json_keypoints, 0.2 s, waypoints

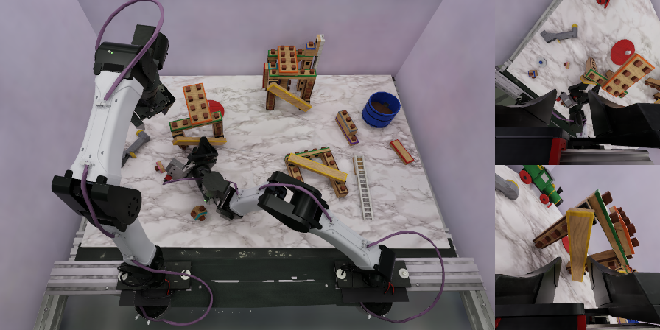R 384 203 82, 88 46 12, 17 -55 82, 54. L 350 292 276, 37 37 -85, 73 -69 1, 66. Camera -107 49 848, 48 -1 -88, -1 -100 0
{"right": {"points": [278.8, 147.3, 67.8, 377.8, 223.1, 52.0, 390.7, 182.4, 112.8]}, "left": {"points": [306.3, 247.9, 378.3, 381.2, 263.0, 276.4, 319.2, 321.9, 275.4]}}

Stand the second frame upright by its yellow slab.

{"right": {"points": [262.0, 120.4, 112.4, 360.7, 196.8, 99.0, 373.3, 155.3, 158.9]}, "left": {"points": [305.8, 246.1, 378.1, 380.6, 261.8, 276.5, 319.3, 319.9, 275.4]}}
